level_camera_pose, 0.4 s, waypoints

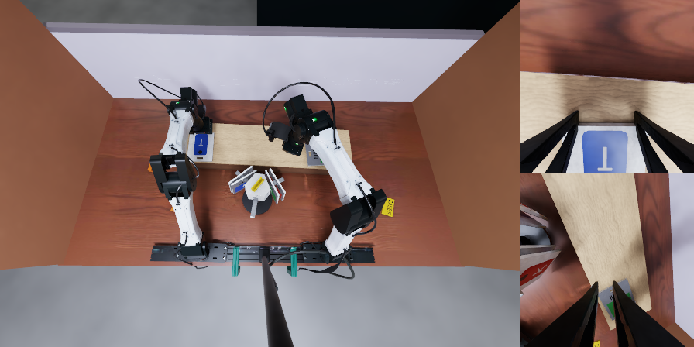R 119 685 366, -12 96 27, 32 -22 92, 20. L -250 804 497, 0 96 27, 100 0 1, 70. Camera 896, 1 94 34, 100 -1 0
R530671341488596527532478592020 L437701374500596527600500501070

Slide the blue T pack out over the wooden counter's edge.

R540680351492597525565486575020 L439702365502598519600500491070
